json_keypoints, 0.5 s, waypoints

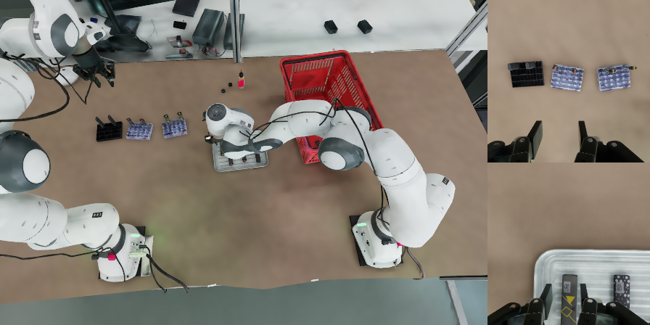R 439 109 35, 19 4 -98, 13 -99 -1, 36. L 530 515 371, -2 0 -100, 5 -100 -1, 44. Camera -175 15 1166, 41 -1 -91, -5 -100 -1
{"right": {"points": [415.8, 104.8, 152.6, 435.3, 137.0, 35.2, 442.6, 81.1, 34.6]}, "left": {"points": [532.8, 513.9, 491.3, 531.7, 482.3, 371.2, 528.2, 546.7, 371.5]}}

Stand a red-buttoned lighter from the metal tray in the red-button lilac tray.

{"right": {"points": [423.3, 81.5, 170.0, 420.9, 104.2, 48.8, 460.8, 64.0, 53.9]}, "left": {"points": [489.7, 485.3, 389.8, 490.8, 452.8, 270.0, 488.1, 516.6, 269.7]}}
